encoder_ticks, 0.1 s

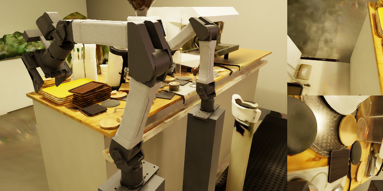R joints -14 93 55 -21 39 -37, 290 -509 92, 24 -71 -66, 9 -67 74, 27. L joints 1 72 72 -40 1 1, 341 311 233, 77 0 -64, 0 -100 0, 74. Camera -338 736 481, 53 -77 -36, -82 -57 0
1886,3103,2674,1809,2489,1631,27,2061,2864,2868,1593,2058,2056,74

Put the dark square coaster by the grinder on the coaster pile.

1857,3153,2724,1811,2471,1658,28,2061,2864,2868,1593,2058,2056,74
